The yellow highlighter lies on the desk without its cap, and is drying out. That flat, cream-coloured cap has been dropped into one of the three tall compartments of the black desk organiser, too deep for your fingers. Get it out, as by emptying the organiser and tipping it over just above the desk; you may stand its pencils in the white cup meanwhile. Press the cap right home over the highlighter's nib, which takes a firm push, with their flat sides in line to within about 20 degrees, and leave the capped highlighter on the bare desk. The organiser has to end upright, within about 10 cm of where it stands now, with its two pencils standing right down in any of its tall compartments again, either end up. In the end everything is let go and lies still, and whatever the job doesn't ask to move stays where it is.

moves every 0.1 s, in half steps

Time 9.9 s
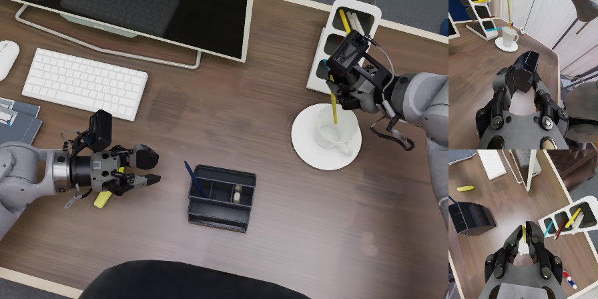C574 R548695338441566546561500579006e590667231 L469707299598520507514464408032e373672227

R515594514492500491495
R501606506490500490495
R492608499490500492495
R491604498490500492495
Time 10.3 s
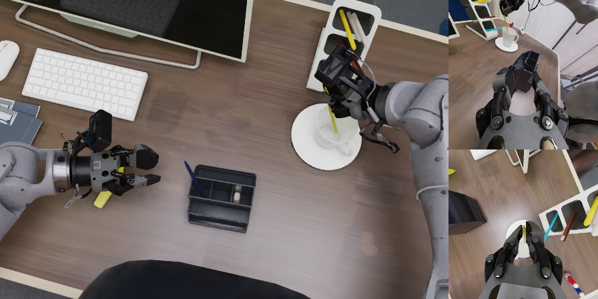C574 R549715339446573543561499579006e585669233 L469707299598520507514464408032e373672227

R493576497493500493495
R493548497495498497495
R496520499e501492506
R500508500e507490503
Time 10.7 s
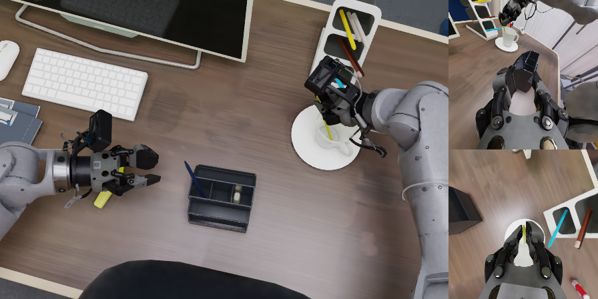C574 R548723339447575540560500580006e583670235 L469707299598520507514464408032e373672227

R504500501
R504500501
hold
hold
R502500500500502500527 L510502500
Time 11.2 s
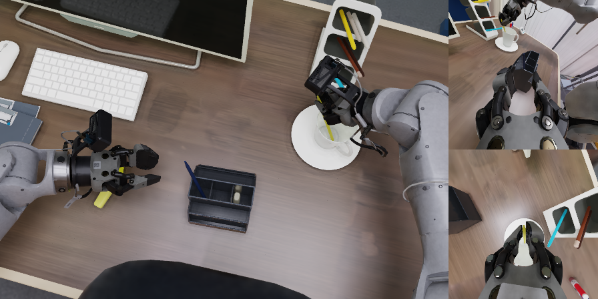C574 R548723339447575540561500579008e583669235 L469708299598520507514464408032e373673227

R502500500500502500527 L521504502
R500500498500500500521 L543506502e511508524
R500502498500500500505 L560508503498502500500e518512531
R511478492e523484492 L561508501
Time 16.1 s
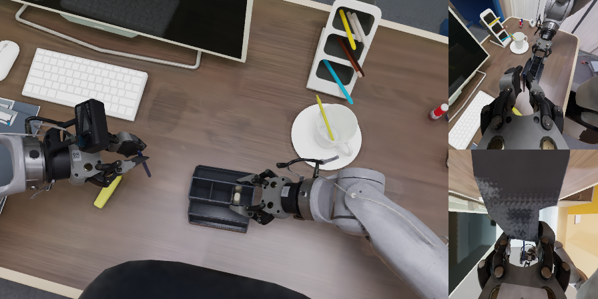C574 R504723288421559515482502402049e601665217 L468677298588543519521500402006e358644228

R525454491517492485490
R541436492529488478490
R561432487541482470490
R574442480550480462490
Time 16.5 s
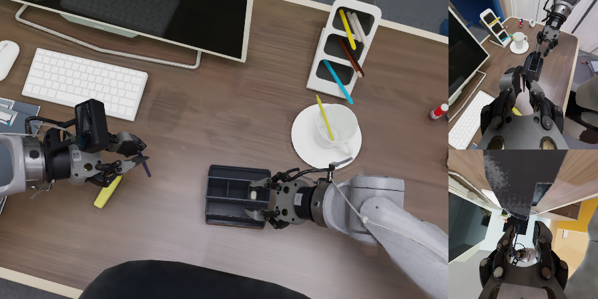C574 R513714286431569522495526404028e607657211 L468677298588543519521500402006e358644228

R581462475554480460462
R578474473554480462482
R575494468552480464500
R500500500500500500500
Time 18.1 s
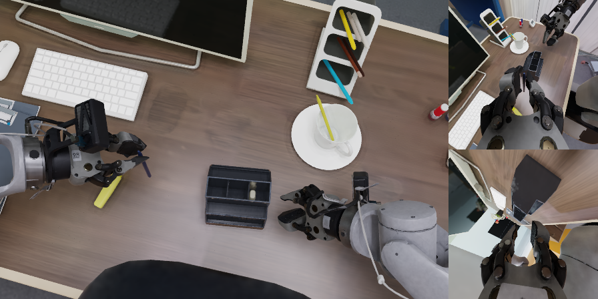C574 R526711283439573531509546412034e612651201 L468677298588543519521500402006e358644228

R491516530445516541540
R494520536443516541534
R492518534446514538521
R495516525460510528507
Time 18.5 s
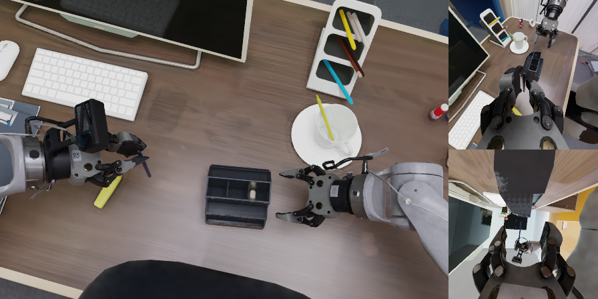C574 R525714287422561512492508401074e608656211 L468677298588543519521500402006e358644228

R495512517475508517500
R498504509489504508500e495488519
R499502504e500486512
hold
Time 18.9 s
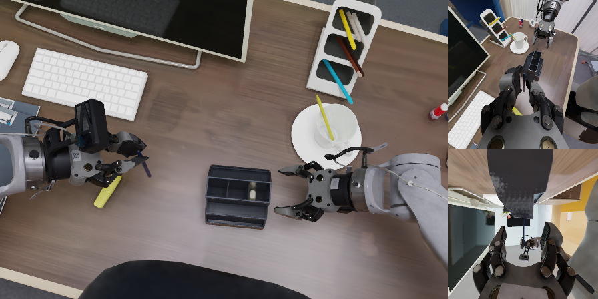C574 R524715289418557509489500401074e607656215 L468677298588543519521500402006e358644228

hold
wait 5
R488510500
R473518499
R453534499
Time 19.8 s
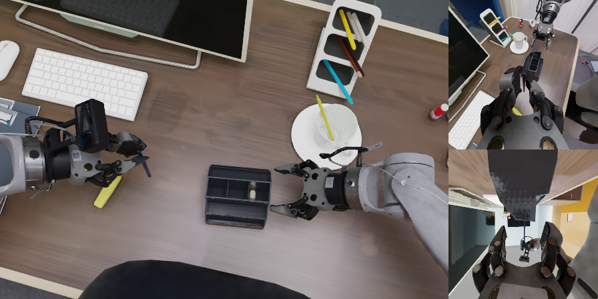C574 R521717290419558510488501401074e606657216 L468677298588543519521500402006e358644228

R442544503
R449536501e480508532
R465522498e487496527
R486508501500498500460
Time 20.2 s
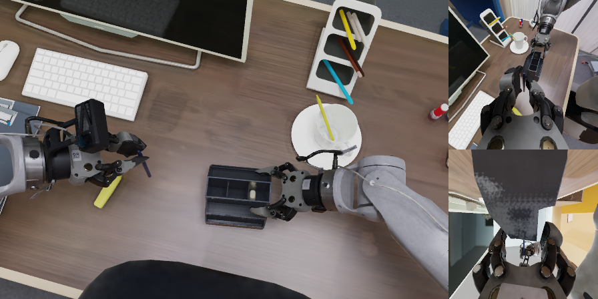C574 R513724290419557509489500401069e602659221 L468677298588543519521500402006e358644228

R494502501500500500460
R498500500500500500460
R500500498500500500460
R500500498500500500460
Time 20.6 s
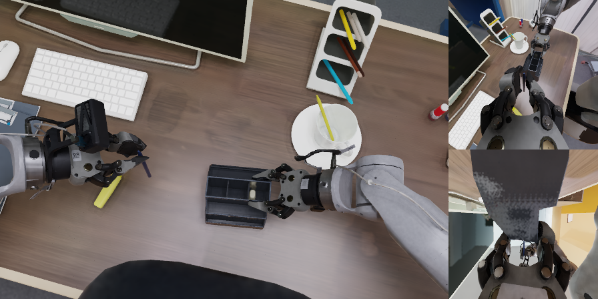C574 R513724290419557509489500401049e602658222 L468677298588543519521500402006e358644228

R500500498500500500460
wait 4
R504486497504498497490
R507472495505496495490
R521452494520490488490
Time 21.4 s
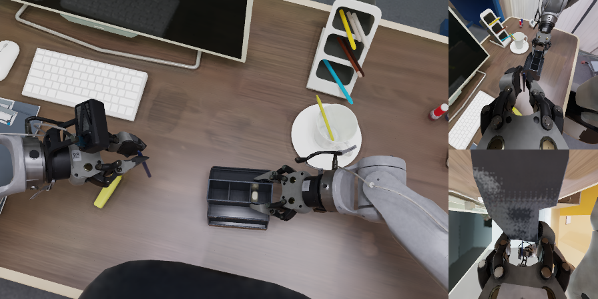C574 R514721289421560509492504400049e604656220 L468677298588543519521500402006e358644228

R533438492531484482490
R548438487544480474490
R558444483553476468490e539444448
R559458479557474469490e537450436
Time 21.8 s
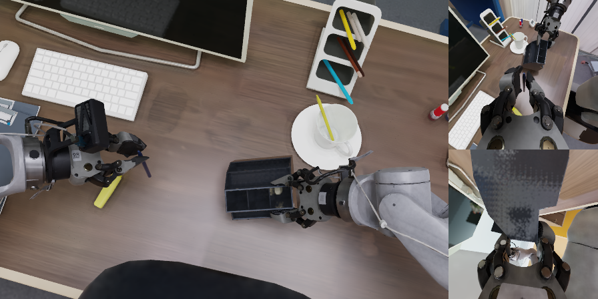C574 R524712286433571519512535407049e610648211 L468677298588543519521500402006e358644228

R559472477558472471490
R556492471558474475490
R555504469559474477490
R554522463557474479490
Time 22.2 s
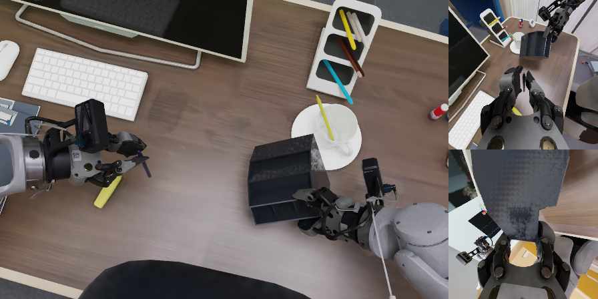C574 R535711282441571538539566436049e615643196 L468677298588543519521500402006e358644228

R554532462558474483490
R555548457559474487490
R557560455559474489490
R558572453557476491490
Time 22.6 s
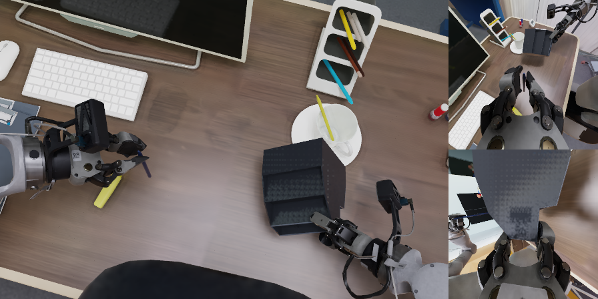C574 R545719275437554556554582482049e616641182 L468677298588543519521500402006e358644228

R559576455556478494490
R553578458552480496490
R546576461551480499490
R529562470545486502490
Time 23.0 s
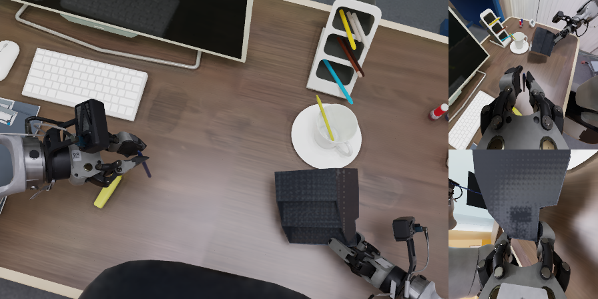C574 R555731268429531564556579524048e615647184 L468677298588543519521500402006e358644228

R516550479539492503490
R502534487535496504490e483560515
R497526493531498502490e479558510
R497516496521502504490
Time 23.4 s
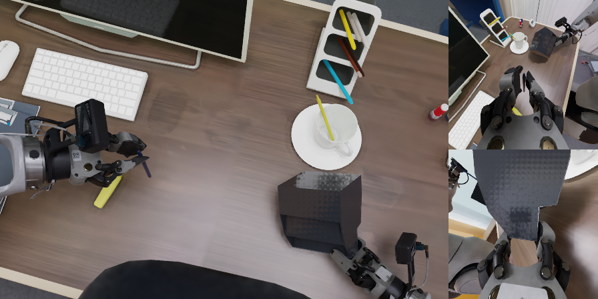C574 R557738265427514567554571544048e612657188 L468677298588543519521500402006e358644228

R498512498511502504490
R498502502507500503490
R499498504
R499496504
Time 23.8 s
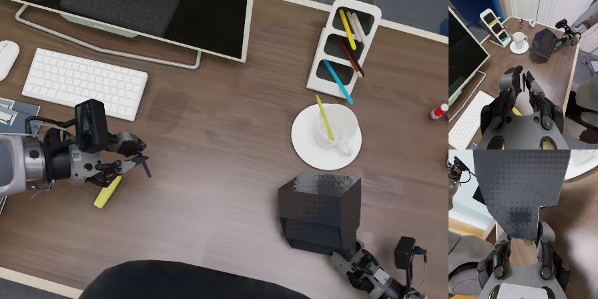C574 R557739265427511567554570547048e611660189 L468677298588543519521500402006e358644228

R499496504
R499496504
R498496502
hold
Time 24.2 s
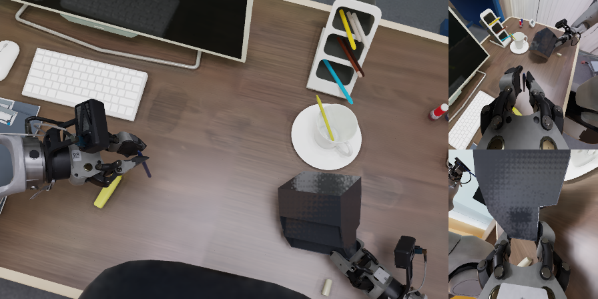C574 R556738265427510568554570547048e611660189 L468677298588543519521500402006e358644228

hold
hold
hold
R500488502487500498490
R500478502475500497490
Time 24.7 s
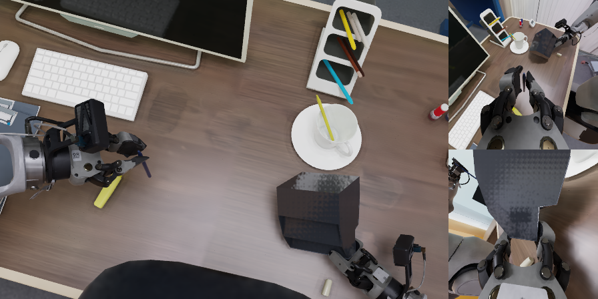C574 R556738265427515567554573542048e612657187 L468677298588543519521500402006e358644228

R496452511457504498490
R488436521442508496490
R465414531439514501490
R446406537442522503490
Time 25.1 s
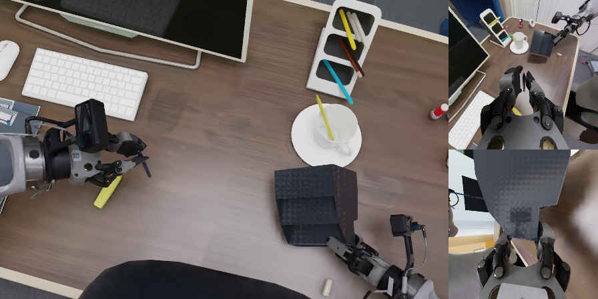C574 R552728269434544561557582502048e615644181 L468677298588543519521500402006e358644228

R434408539444522504490
R431414535442522507490
R430420537445522510490
R426426538446522514490
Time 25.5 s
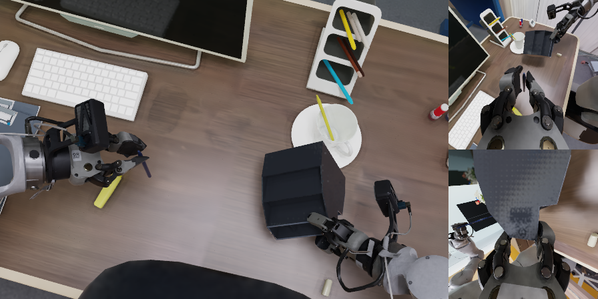C574 R540715275442566548548575454048e616642184 L468677298588543519521500402006e358644228

R426440538446522518490
R428450538446522518490
R429468536445522522490e481542595
R427476536446522524490e472542593
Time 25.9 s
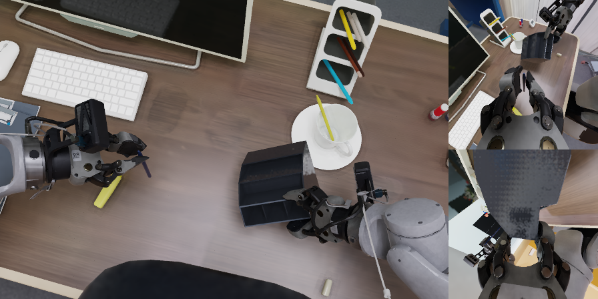C574 R527707281439574529526554420048e613647201 L468677298588543519521500402006e358644228

R426498530446524528490
R426510526449524530490
R429530523449524534490
R431544523450522536490
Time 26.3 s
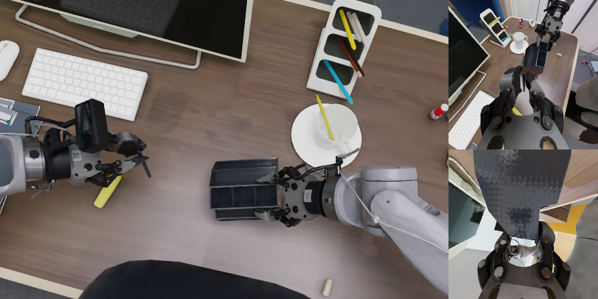C574 R513710287427567515501523403048e607654215 L468677298588543519521500402006e358644228

R438554518455520531490
R444554515460518528490e463532543
R465548507477510517490e475520527
R486542501493504505490
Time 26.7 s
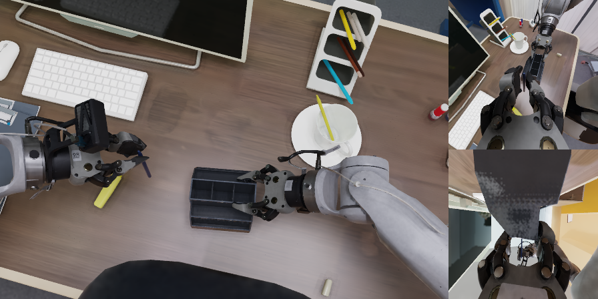C574 R505720289419558510489501401048e601660222 L468677298588543519521500402006e358644228

R496524501
R495516497
R496506499
R498504498
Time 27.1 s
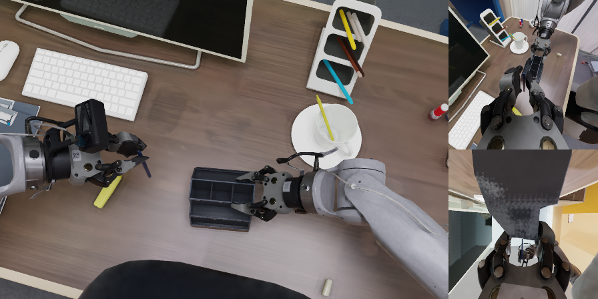C574 R504723289419557510488501401048e600662222 L468677298588543519521500402006e358644228

R500502498
R499502496
R499502496
R500502498
R500502498
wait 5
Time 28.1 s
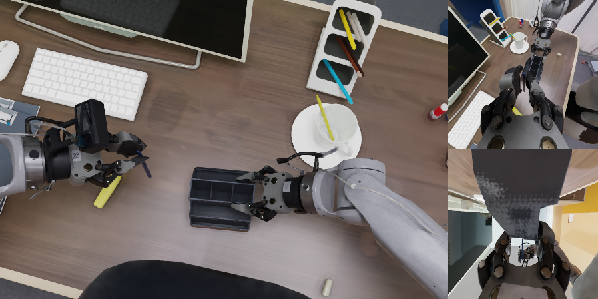C574 R504723289418557510488501401048e600662222 L468677298588543519521500402006e358644228

R500500498500500500527
R500498498500500500527
R500498498500500500524
R501494504500500502507
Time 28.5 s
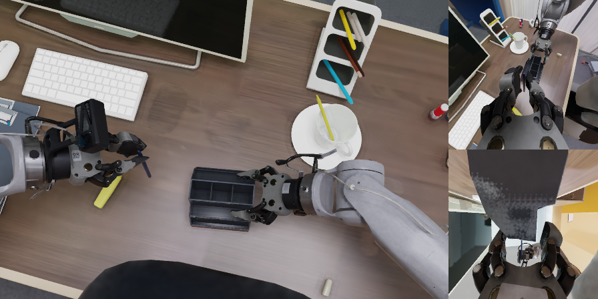C574 R504723288418557509489500401074e600662222 L468677298588543519521500402006e358644228

R517480503
R533464502
R560442503506500497500
R576426504509498496500
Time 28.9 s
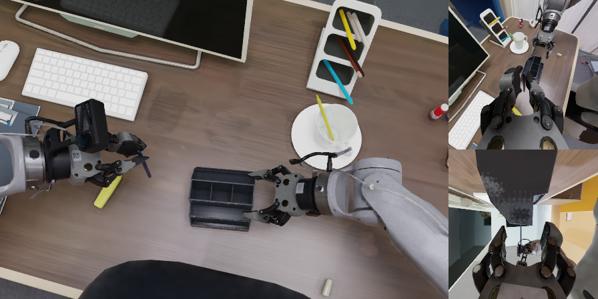C574 R511716287418557508490501400074e604658219 L468677298588543519521500402006e358644228

R583430519534486488460
R583442531558472481460e528454476
R577450543573462476469e521456484
R578458547582456471488
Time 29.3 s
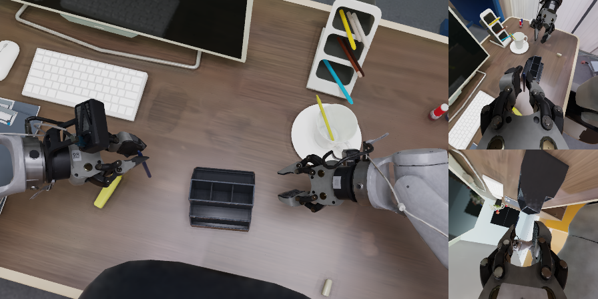C574 R526707293424563516514540409034e609650214 L468677298588543519521500402006e358644228

R575462551588452467500
R577462553591446463500
R573472556588442459500
R567480557582444458500
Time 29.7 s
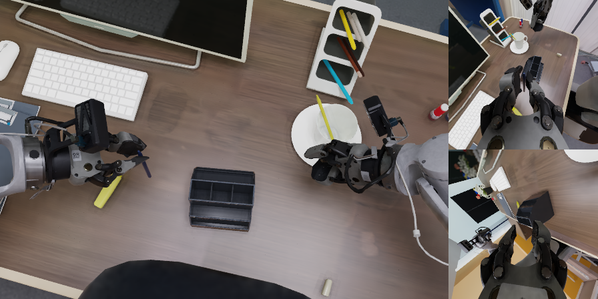C574 R540702303433568529556573460033e611644213 L468677298588543519521500402006e358643229

R558494558571444456500 L518502497
R548502560567444453500 L535502491
R538512564563442448500e486502533 L563502480
R532520565561442444500e482508536 L583500476
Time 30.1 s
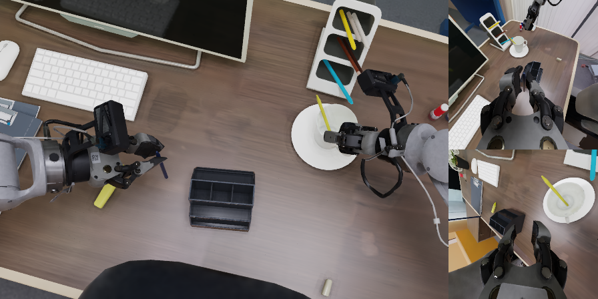C574 R550704315445574538583550523033e609642218 L476678297588543520523500403006e359639236

R525526569559442446500 L580506473500506502494
R523528569559442444500 L593492477501504496494e550640527
R518532566550450450500 L574486482501504494494
R509532561543458459500 L544488488
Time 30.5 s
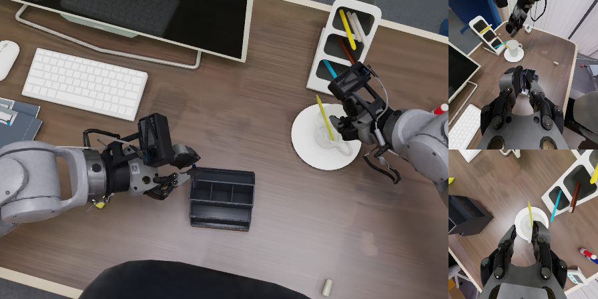C574 R555710329457576549575500566033e605643224 L491678293589542519521499402006e366655241

R496530543522476478500 L518496497
R486528523505494495500 L508498499
R488512512e490518510
R495504505e496514501
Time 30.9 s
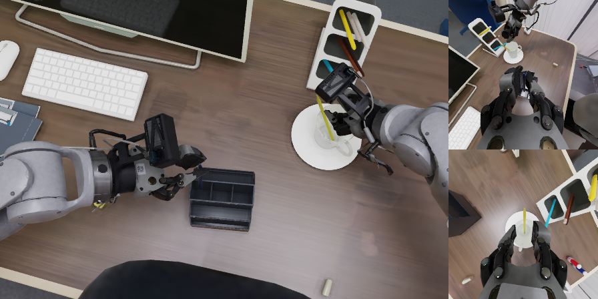C574 R554715333458575551571492570033e603645228 L492677292589542518520499402006e367658242

R498496502
hold
R500496502
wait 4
R493508507500500498500 L500524500500500502494
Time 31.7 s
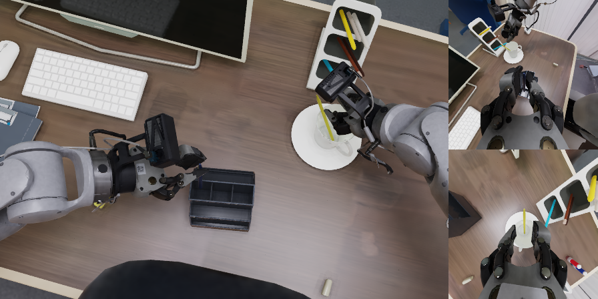C574 R554715334458575551571492570033e602646229 L492678293589542519521500402006e367658242

R488518514 L500546500499500504494
R476536525496500499500 L504580497497500507494
R471548532494500499500 L506602497498500509494
R470540526 L505610495495500507494
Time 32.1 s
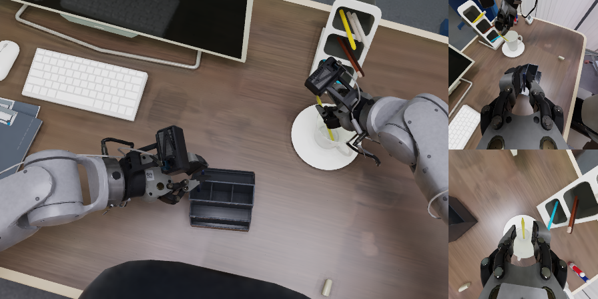C574 R550721339459577549571493570033e597648234 L493694293586547519521501402006e370663240

R479526516 L505602495495500507494
R491512508500500498467 L503576495495498505494e521536484
R496506503500500498467 L503548495496500503494e516528487
R498502500500500500480 L502520500498500502528
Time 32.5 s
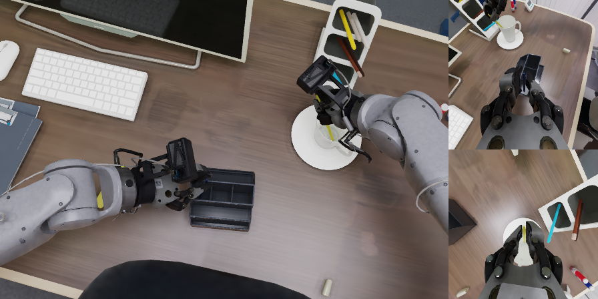C574 R548723340459577549571492570006e594650237 L493708292584550518521500402009e373669238

R500502500500500500494 L500506502500500500528
R500502500500500500494 L502500500500500500522
R500502500500500500494 L500500498500500500505
hold
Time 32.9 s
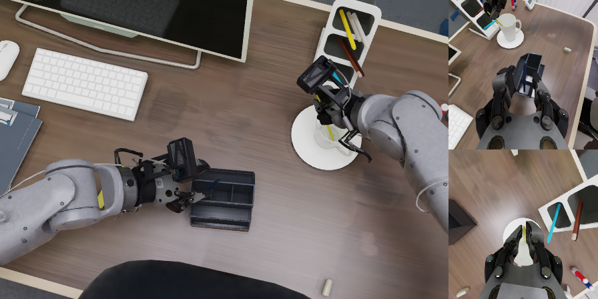C574 R548724340459577549571492570006e594650237 L493708293584551518521500402033e373670238

hold
hold
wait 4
R498474500 L481488495
R496450503 L462476491
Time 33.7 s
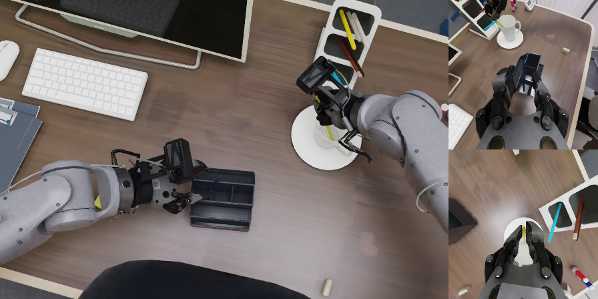C574 R548722340459578548570493571006e595648237 L491706292585550518521499402033e371666237

R494402509 L425486492494490509513
R492372512 L401500494489482516513
R485362507 L392536498479470530508
R481368497507498503494e518472487 L391564502471460542500
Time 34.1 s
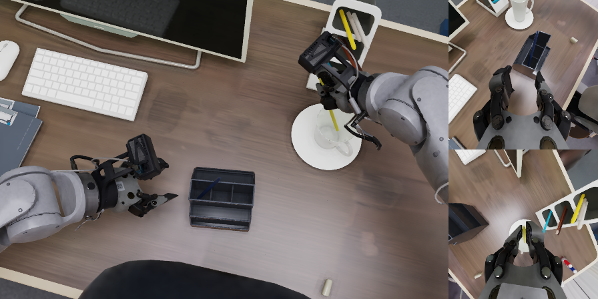C574 R545700340459578548570493571006e598641235 L472709292572565526539493408045e362650235

R460392463510494510494e532494464 L392574502467458543500
R441412434513494518494 L395572505469458542500e497496494
R433436411512492518494 L396572507469456542500e505522493
R432436409512492520494 L399570506470456538500
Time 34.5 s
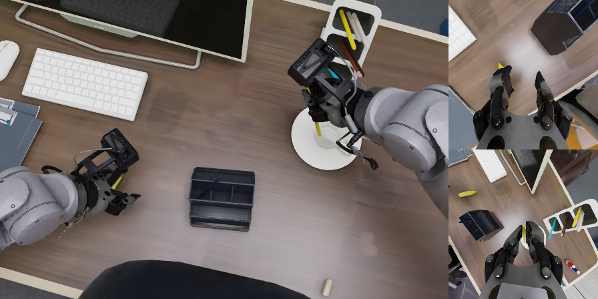C574 R533684327449568552568495573006e605641226 L449724293539588526568491428045e361648235

R430446407512492520494 L398570509470456538500
R428458406514492520494 L398572509469456540500
R425476402514492520494e522532441 L435572510479468528500
R424488400512492522494e516540442 L468574512488482514500
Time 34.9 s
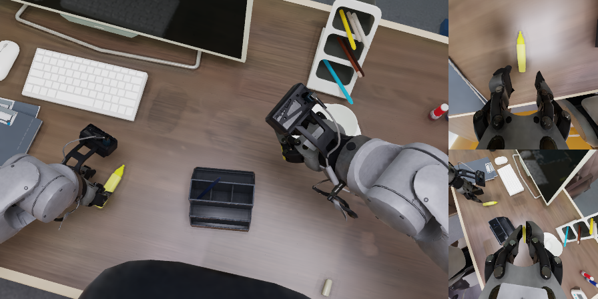C574 R518676309437555555564497576006e610644215 L432739295511598517586499449045e365657237

R425500402510492522494 L491558506493492505500
R430506407510492519494 L499540504
R451508432506494513494 L504518501
R469506453504496509494 L502508500
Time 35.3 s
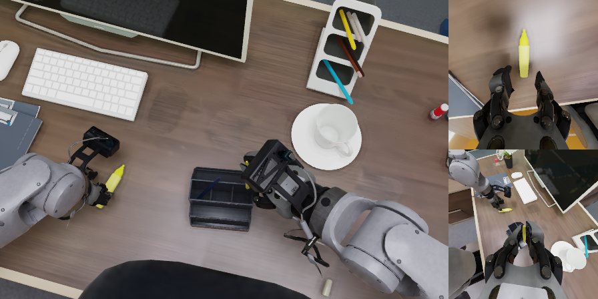C574 R506677294429543555561499579006e611649208 L431746296509599515587499451045e368662237

R488502480
R497500493
hold
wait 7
R500522500500500498494 L500518502
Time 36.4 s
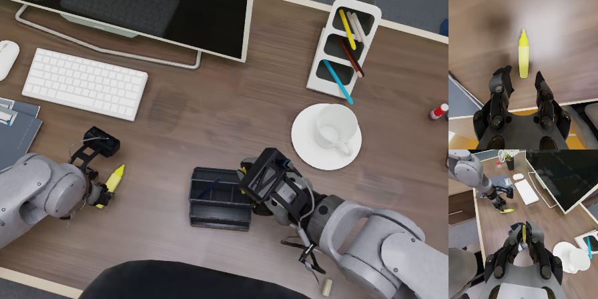C574 R505677292428542555561499579006e611650207 L431746296509598515587499451045e368663237

R498544502497500496494 L501536504
R496584501493500495494 L503546506
R494606501493500493494 L505548505
R494616499491500494494 L505536505
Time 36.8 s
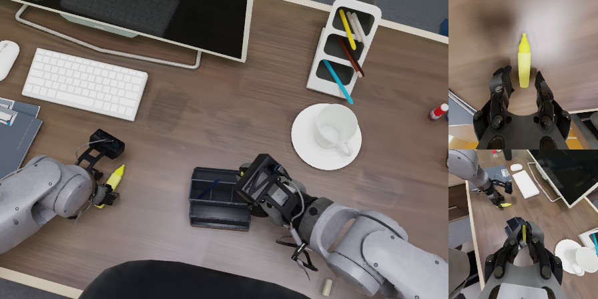C574 R505693293430546555561499579006e610654208 L432755297509599515587499451045e371667237

R492610499493500495494e479548508 L502524502
R493582497495500497494e482540503 L501508504500502500460
R493554495494500499494 L500502500500502500460
R495524497496498499528 L500500500500500500467
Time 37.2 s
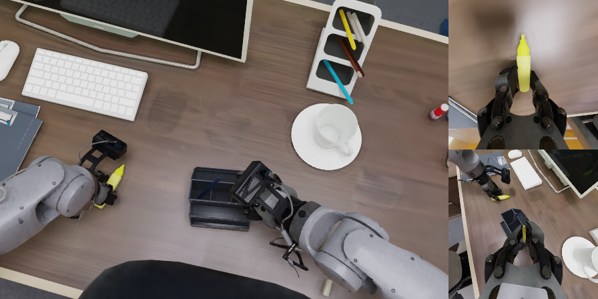C574 R504706293431549554561500579009e607660209 L432757298509599514587499450023e372668237

R498510498498498498528 L498500500500500500477
R498504498500500500522 L498500500500500500477
R498502498500500500506 L498500500500500500477
R498502498
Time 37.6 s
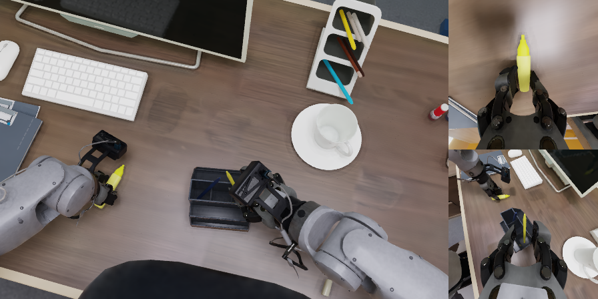C574 R504707293431549553561500579033e607660209 L432757298509599514587499450023e372668237

R498504498
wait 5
R518488487
R534474473
R563480456504482491515
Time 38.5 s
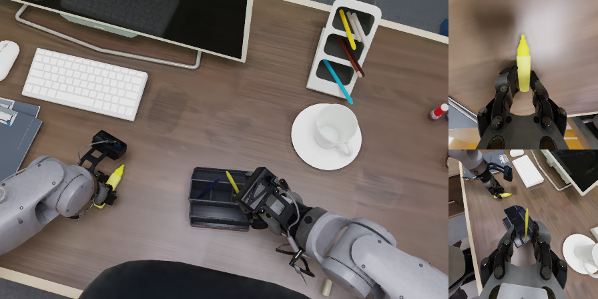C574 R507705288429550550558500582036e609657205 L432757298509599514587499450023e372668237

R579490443507464480515
R594522446510446468509
R588544447513430461500
R589556455513426459500
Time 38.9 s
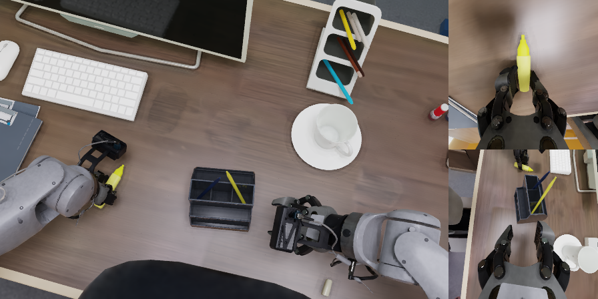C574 R523711274426565521514485598047e613649200 L432757298509599514587499450023e372668237

R583554454513422459500
R579554453513420461500
R572552450511422461500
R578552447510420457500
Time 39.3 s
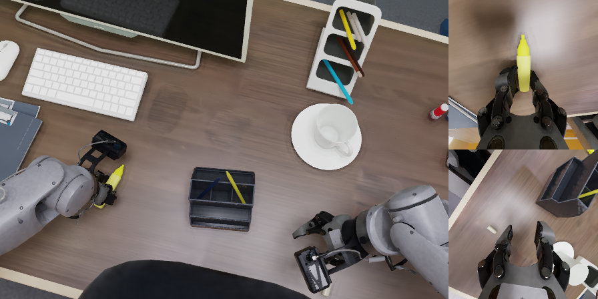C574 R538724262445583489453481586047e613642207 L432757298509599514587499450023e372668237

R582548448512416457500
R580550449513416459500
R573552444513418459500
R548558450507440470500e479462549
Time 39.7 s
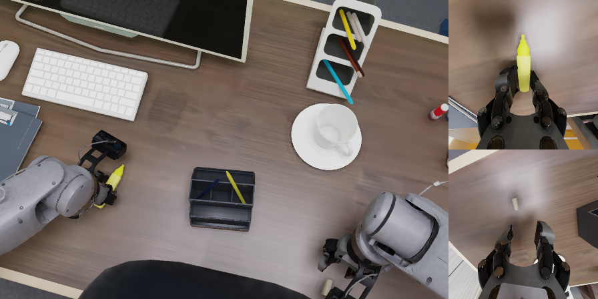C574 R554736252483596476411495546047e610633217 L432757298509599514587499450023e372668237

R523562459503462483500e478482547
R514552477500482490500
R501536486500494498500
R497518494
